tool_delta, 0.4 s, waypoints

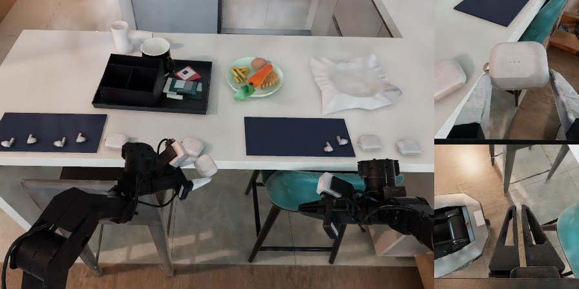R 213 683 339, -76 58 29, 35 0 94, 8. L -26 698 456, 83 31 47, 49 0 -87, 59. Camera 751, 2 79 61, 100 -2 0

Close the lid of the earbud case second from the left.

R500500500500500500500 L486402449544479481460
